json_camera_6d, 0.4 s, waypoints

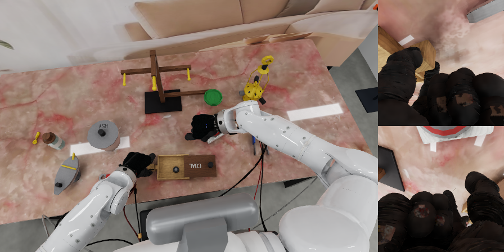R 29 41 896, -13 58 81, 96 28 -4, 33, tips 8 -123 200, 6 -170 199, 8 -122 130, 21 -121 123, 31 -118 111. L -156 165 900, 51 40 76, -13 -84 53, 21, tips -4 125 187, -7 163 190, -1 122 125, 9 123 120, 18 125 100. Camera 914, 0 -41 -91
{"right": {"position": [0.029, 0.041, 0.896], "rotation": [0.250, -0.767, 0.591, 0.959, 0.280, -0.043], "gripper": 0.033, "thumb": [0.008, -0.123, 0.200], "index": [0.006, -0.170, 0.199], "middle": [0.008, -0.122, 0.130], "ring": [0.021, -0.121, 0.123], "little": [0.031, -0.118, 0.111]}, "left": {"position": [-0.156, 0.165, 0.900], "rotation": [-0.848, 0.369, 0.381, -0.129, -0.841, 0.526], "gripper": 0.021, "thumb": [-0.004, 0.125, 0.187], "index": [-0.007, 0.163, 0.190], "middle": [-0.001, 0.122, 0.125], "ring": [0.009, 0.123, 0.120], "little": [0.018, 0.125, 0.100]}}

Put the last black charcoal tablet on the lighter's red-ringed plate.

{"right": {"position": [-0.027, 0.123, 0.873], "rotation": [0.569, -0.463, 0.680, 0.774, 0.580, -0.253], "gripper": 0.036, "thumb": [0.009, -0.123, 0.200], "index": [0.007, -0.169, 0.199], "middle": [0.008, -0.122, 0.130], "ring": [0.021, -0.121, 0.123], "little": [0.031, -0.118, 0.111]}, "left": {"position": [-0.156, 0.165, 0.900], "rotation": [-0.848, 0.368, 0.382, -0.128, -0.841, 0.526], "gripper": 0.000, "thumb": [-0.004, 0.125, 0.187], "index": [-0.008, 0.163, 0.190], "middle": [-0.001, 0.122, 0.125], "ring": [0.009, 0.123, 0.120], "little": [0.018, 0.125, 0.100]}}
